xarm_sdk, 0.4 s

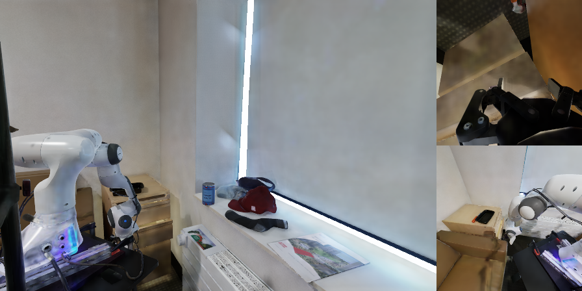R 498 301 -272, 36 56 -74, -58 76 30, 86. Camera -399 -800 540, 89 43 -13, 44 -90 2
arm.set_servo_cartesian([497.7, 300.5, -272.4, 158.2, 36.8, -156.2])
arm.set_gripper_position(850)

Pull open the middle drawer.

arm.set_servo_cartesian([492.2, 223.1, -269.4, 160.9, 34.8, -156.1])
